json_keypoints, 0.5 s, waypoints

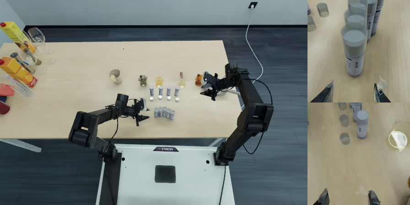R 354 -212 146, 15 64 -75, 97 -25 -2, 43. L 240 103 57, 13 -85 -50, -99 -17 3, 44. Camera -159 45 957, 47 3 -88, 3 -100 -1
{"right": {"points": [337.0, -288.8, 236.6, 323.7, -203.9, 147.0, 385.1, -219.6, 145.5]}, "left": {"points": [223.4, 205.5, 117.6, 207.8, 97.7, 57.9, 271.3, 108.6, 56.2]}}

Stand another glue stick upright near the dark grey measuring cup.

{"right": {"points": [346.7, -207.6, 247.4, 324.4, -127.6, 155.0, 387.7, -137.4, 153.5]}, "left": {"points": [231.4, 168.2, 107.6, 216.9, 60.4, 47.5, 280.6, 71.9, 46.3]}}
